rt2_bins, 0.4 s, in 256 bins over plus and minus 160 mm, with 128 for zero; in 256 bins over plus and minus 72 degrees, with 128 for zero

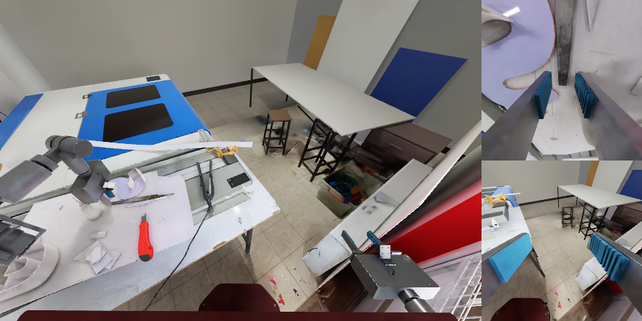R 267 -384 105, 93 1 -38, 0 -100 -1, 74. L 438 557 38, -1 5 -100, -97 -22 0, 29. Base. Camera 59 0 648, 71 0 -70, 0 -100 1

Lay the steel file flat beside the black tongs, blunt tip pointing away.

0 128 128 128 128 128 128 0 128 128 110 128 128 128 155 128 128 128
